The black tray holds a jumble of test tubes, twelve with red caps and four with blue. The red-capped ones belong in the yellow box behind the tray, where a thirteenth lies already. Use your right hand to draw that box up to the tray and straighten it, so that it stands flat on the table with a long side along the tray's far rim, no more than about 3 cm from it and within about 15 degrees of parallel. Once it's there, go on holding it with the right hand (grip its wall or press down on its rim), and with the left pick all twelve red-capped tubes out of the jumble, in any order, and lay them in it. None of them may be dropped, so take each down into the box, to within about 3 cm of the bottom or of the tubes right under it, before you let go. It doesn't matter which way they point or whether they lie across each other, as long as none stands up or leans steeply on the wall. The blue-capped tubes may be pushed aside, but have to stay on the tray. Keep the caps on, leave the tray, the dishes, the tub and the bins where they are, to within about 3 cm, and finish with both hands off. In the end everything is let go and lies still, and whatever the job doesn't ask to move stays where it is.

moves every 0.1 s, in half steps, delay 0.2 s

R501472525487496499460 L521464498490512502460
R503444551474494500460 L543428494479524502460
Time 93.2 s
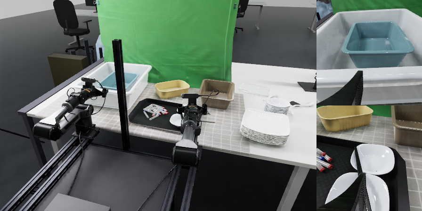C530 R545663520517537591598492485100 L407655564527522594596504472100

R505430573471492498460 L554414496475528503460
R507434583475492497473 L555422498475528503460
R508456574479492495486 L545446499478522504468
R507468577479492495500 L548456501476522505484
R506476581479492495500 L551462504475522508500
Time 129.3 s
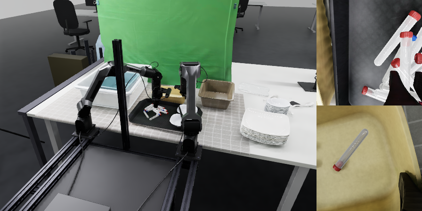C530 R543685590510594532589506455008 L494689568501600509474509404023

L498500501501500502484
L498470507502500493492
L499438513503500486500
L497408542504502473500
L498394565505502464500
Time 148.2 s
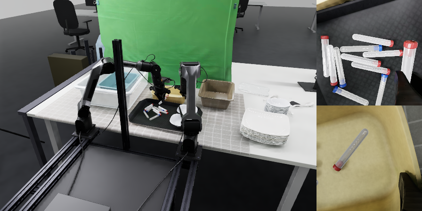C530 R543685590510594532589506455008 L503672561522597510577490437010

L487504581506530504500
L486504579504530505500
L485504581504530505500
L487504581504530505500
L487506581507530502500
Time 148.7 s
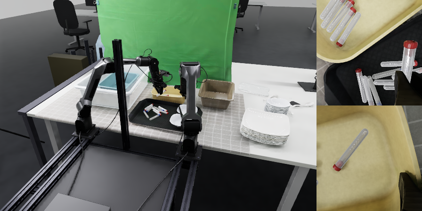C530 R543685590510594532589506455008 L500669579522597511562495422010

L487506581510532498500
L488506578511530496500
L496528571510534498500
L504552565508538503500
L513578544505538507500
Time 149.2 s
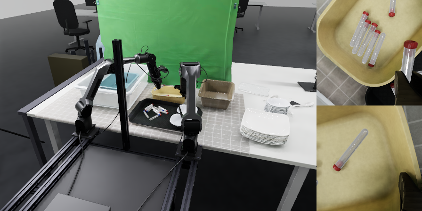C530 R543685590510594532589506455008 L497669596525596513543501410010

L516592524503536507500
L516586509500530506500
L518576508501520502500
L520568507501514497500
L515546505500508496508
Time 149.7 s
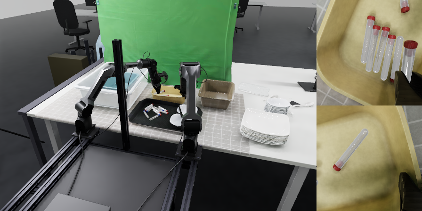C530 R543685590510594532589506455008 L498684602522597509519505402010

L512530502499502496508
L500484496503510497505
L494444490506518498500
L493432471508530499500
L494432453509538501500
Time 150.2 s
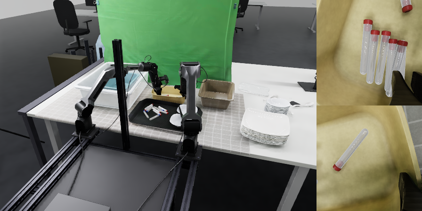C530 R543685590510594532589506455008 L499685602524596510512508401017

L504462429504542505500
L512492411499542509500
L514508417495534510500
L516514414494532511500
L515516412495530510500
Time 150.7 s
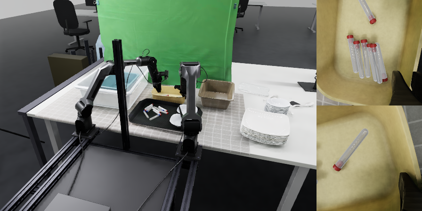C530 R543685590510594532589506455008 L500675591525596508484513402017

L513514413495530510500
L514516411495532510500
L514518411495532510500
L510520416495530510500
L509532419495532510500
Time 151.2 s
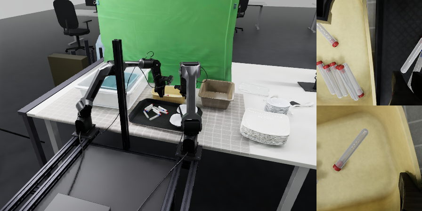C530 R543685590510594532589506455008 L504676574521598502463510408017

L510544421496532512500
L508548428498530512500
L505558448496520512500
L502566471494510513500
L497566488494502511500
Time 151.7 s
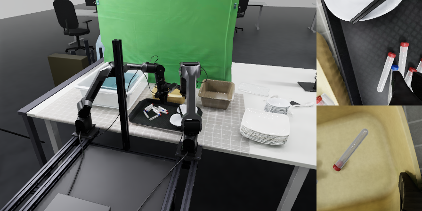C530 R543685590510594532589506455008 L507681560515599497444506418017

L498556494495500509500
L502544495496500506500
L503538497
L505534496497500503500
L507532495
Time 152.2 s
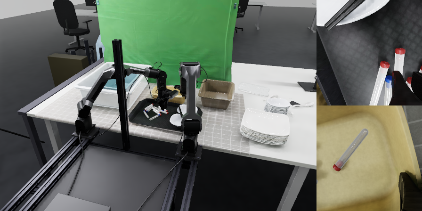C530 R543685590510594532589506455008 L506690558509599494442500418017

L507530495
L507530495499500503500
L507526495
L505520496
L505516496
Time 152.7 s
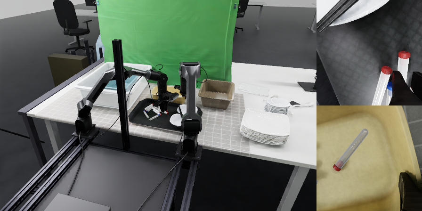C530 R543685590510594532589506455008 L506693558507600494442499418017

L503512497
L503512497
L503510497
L501508497
L501504497
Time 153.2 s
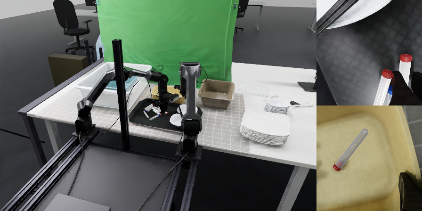C530 R543685590510594532589506455008 L507695558507600494442499419017

hold
hold
hold
L500502500498498501490
L500502500498498501490
L497478503500494500500
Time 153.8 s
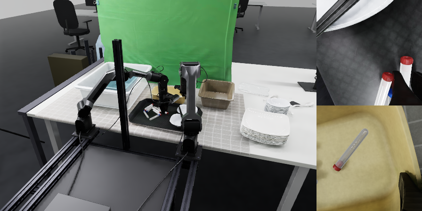C530 R543685590510594532589506455008 L507695558507600494442499419012

L493454505502488499500
L475434523503476497500
L460418540507468495500
L443420552509462494500
L434430561507460497500
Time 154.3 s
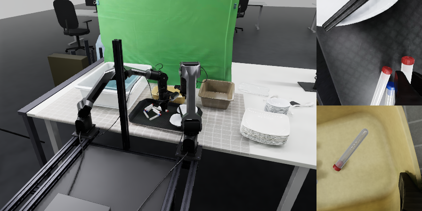C530 R543685590510594532589506455008 L506688559510599496450502413010

L430436562507460497500
L432436561507460497500
L452454541506472498500
L471474524504484499500
L483490511501494502500
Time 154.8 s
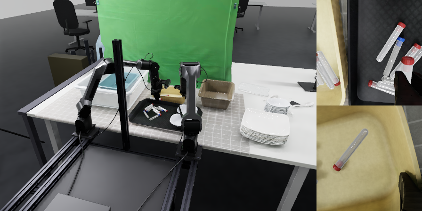C530 R543685590510594532589506455008 L495675571513599504474508404010

L488496503
L490496502
L491496504
L493496503
L494496502
L496498501
L496498501
hold
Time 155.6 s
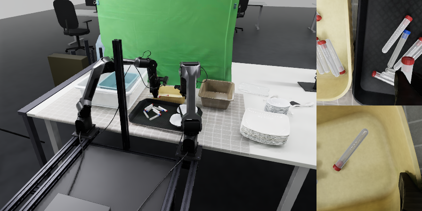C530 R543685590510594532589506455008 L494673572514599505476508403010

hold
hold
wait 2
L505496530503496497500
L512492558504492494500
L517490581507490491500
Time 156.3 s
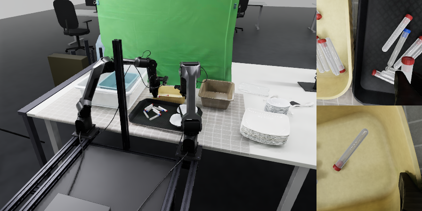C530 R543685590510594532589506455008 L493673572513599505477508403010

L516496567505492491500
L516498567505494491500
L520496574508492488500
L524494583509492486500
L518496566508494488500
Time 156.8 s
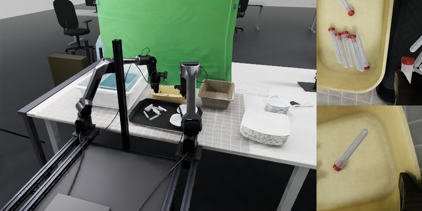C530 R543685590510594532589506455008 L496671587519598511486514402010

L518494568507494486500
L525492574509494484500
L531490584512492480500
L526492567509494484500
L529510564507492486500
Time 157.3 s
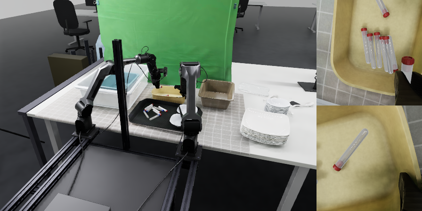C530 R543685590510594532589506455008 L497670601524596517493519402010

L535526566507490486500
L536536570505488485500
L533556556504488488500
L531570540501488491500
L534578525499488492500
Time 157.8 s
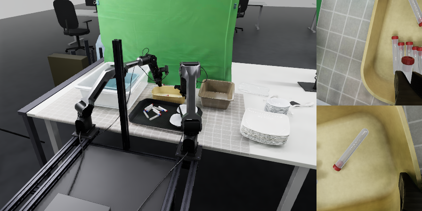C530 R543685590510594532589506455008 L502675616529593524502524403010

L531574520501490491504
L528578517502492493500
L524548512504496494514
L518522508504500494510
L506470493500492494505
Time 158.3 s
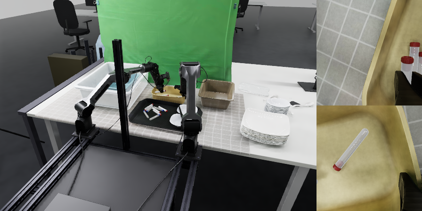C530 R543685590510594532589506455008 L505690620530592525510523403015

L495428483496484491500
L490412459492472490540
L490414437486466491540
L500450418484466498540
L506482407482470503537
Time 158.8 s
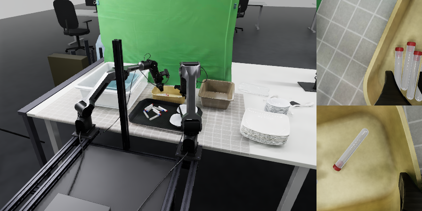C530 R543685590510594532589506455008 L502678616530592526524519405053

L507502405483474505524
L506508405483476507509
L506506407485476506500
L506504407485476506500
L507502435490484502500
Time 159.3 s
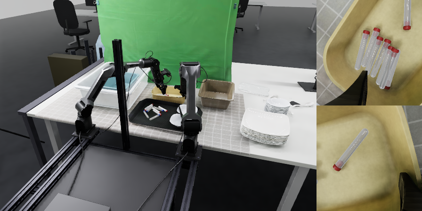C530 R543685590510594532589506455008 L502676598521596520543510410089

L507504435488482503500
L506506429487480505500
L507508413485476506500
L508506432489484504500
L507518435489484504500
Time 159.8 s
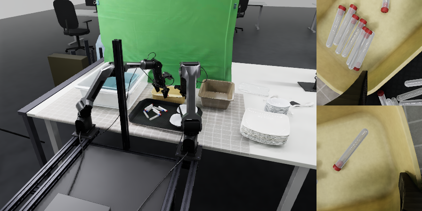C530 R543685590510594532589506455008 L503677583515598515556504417089

L504532434487482505500
L504540428484478504500
L507530441488484503500
L512534465494492500500
L516538487
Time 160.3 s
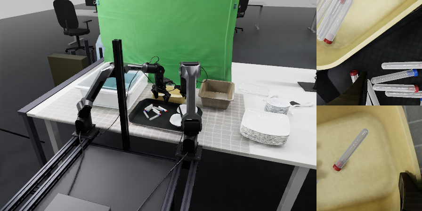C530 R543685590510594532589506455008 L502683571507599509566502425089

L515544494
L516546496
L516542496
L514534497
L514530497
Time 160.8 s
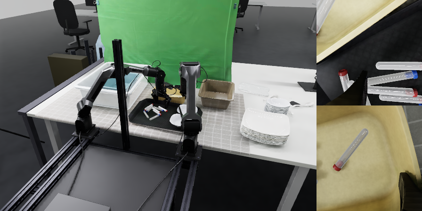C530 R543685590510594532589506455008 L502689570507599508567501426089

L513528495
L511528496497500499500
L511528496
L511524496
L512518497
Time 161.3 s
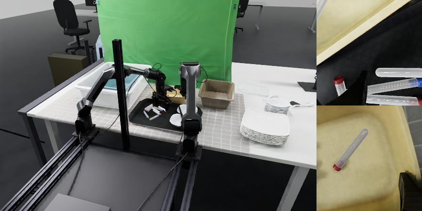C530 R543685590510594532589506455008 L502693570506599508567501426089

L512516497
L512516497
L512516497
L512516497
L509516496
L505514496
L501512497
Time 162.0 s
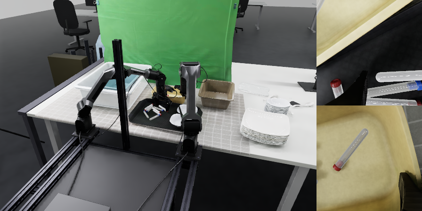C530 R543685590510594532589506455008 L504693570508599507567500426089

L499510498
L496508500
L496498500
L496498500
L496498500
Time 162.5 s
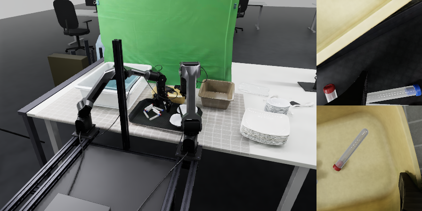C530 R543685590510594532589506455008 L505695569509599507568499426089

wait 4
L491458495
L487416490
L470396467501512497460
L463384444503522490460
L455390425505530485460
L454398417505534485465
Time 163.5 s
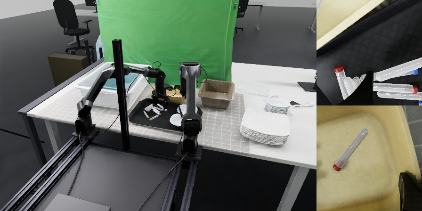C530 R543685590510594532589506455008 L499684565506600506564501423057

L457402418504534483478
L457402418504534483492
L476428445502522484500
L496454469499512487500
L508474488498504490500
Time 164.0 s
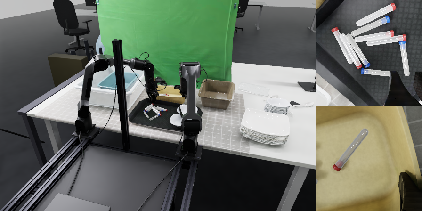C530 R543685590510594532589506455008 L487668550512599507545501411023

L510482494499502492500
L510482494499500492500
L510480494499500492500
L509482494499500492500
L509486496500500494500
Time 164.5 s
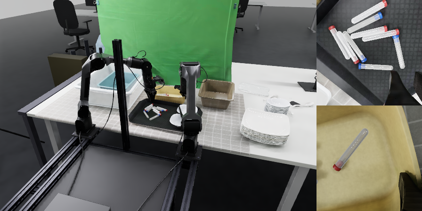C530 R543685590510594532589506455008 L487667549513599506544500410023

L508492499
L504496500
L505496502
L503498501
hold
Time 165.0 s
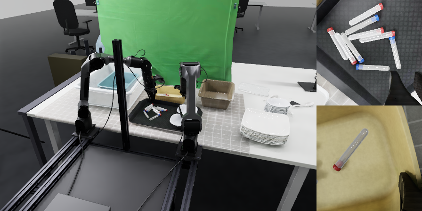C530 R543685590510594532589506455008 L488665548516599506544498410023

hold
hold
L500512528499490503494
L500524556497482503494
L497530570498476505500
L496540581497472508500
